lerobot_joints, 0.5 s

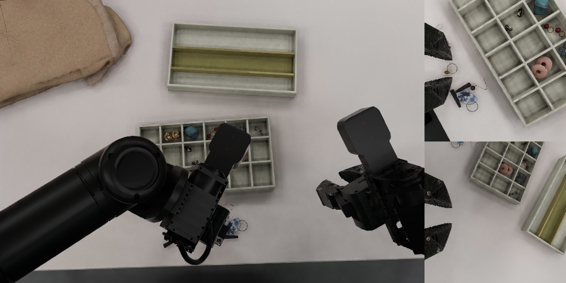R joints -3 -51 31 -121 -74 60 -36, 317 -198 86, 34 16 -93, 43 -90 0, 24. L joints -31 20 -65 -86 105 61 70, 262 18 20, 1 -2 -100, -50 -87 1, 27. Camera 157 3 943, 26 -1 -97, -4 -100 0
{"right_j1.pos": -3.1, "right_j2.pos": -50.7, "right_j3.pos": 30.6, "right_j4.pos": -121.3, "right_j5.pos": -74.2, "right_j6.pos": 60.4, "right_j7.pos": -36.2, "right_grip.pos": 26, "left_j1.pos": -31.4, "left_j2.pos": 19.9, "left_j3.pos": -65.2, "left_j4.pos": -85.8, "left_j5.pos": 104.9, "left_j6.pos": 61.3, "left_j7.pos": 70.1, "left_grip.pos": 28}

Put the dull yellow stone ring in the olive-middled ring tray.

{"right_j1.pos": -3.1, "right_j2.pos": -50.7, "right_j3.pos": 30.6, "right_j4.pos": -121.3, "right_j5.pos": -74.2, "right_j6.pos": 60.4, "right_j7.pos": -36.2, "right_grip.pos": 27, "left_j1.pos": -33.1, "left_j2.pos": 19.7, "left_j3.pos": -68.1, "left_j4.pos": -84.2, "left_j5.pos": 104.7, "left_j6.pos": 59.3, "left_j7.pos": 68.2, "left_grip.pos": 10}
